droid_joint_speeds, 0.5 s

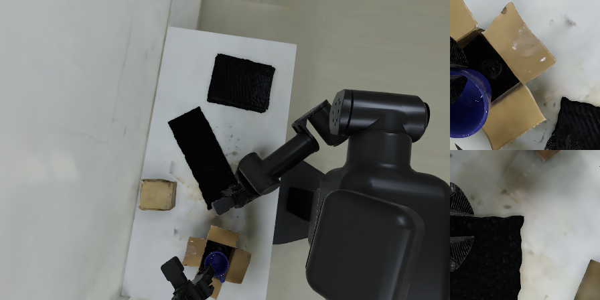R joints 5 -13 43 -107 -26 64 -26, 254 19 42, 35 23 -91, 56 -83 0, 23. L joints -57 62 -72 -112 93 82 14, 281 254 205, -13 -13 -98, -70 -69 19, 9. Camera 266 -73 1148, 2 -10 -99, -99 -15 0

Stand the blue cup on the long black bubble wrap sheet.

[-0.09, -0.22, -0.18, -0.25, -0.31, 0.21, -0.03, 0.72, -0.04, -0.08, -0.18, 0.13, 1.05, -0.47, 1.02, 1.00]
